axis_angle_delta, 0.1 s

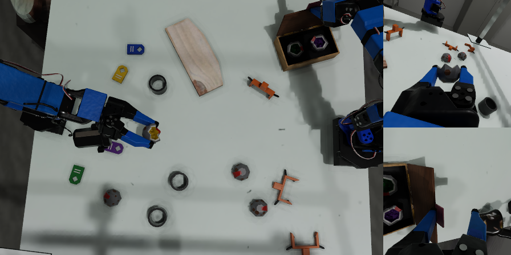R 267 -206 126, 51 21 -83, 77 31 55, 46. L -38 91 120, -13 -96 -25, -92 2 39, 36. Camera -118 1 722, 16 2 -99, 12 -99 0

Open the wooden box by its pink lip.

right gripper: 4.5
left position: 0.4 -0.1 0.5; rotation: -0.78 -0.55 0.29 2.0; gripper: 0.0
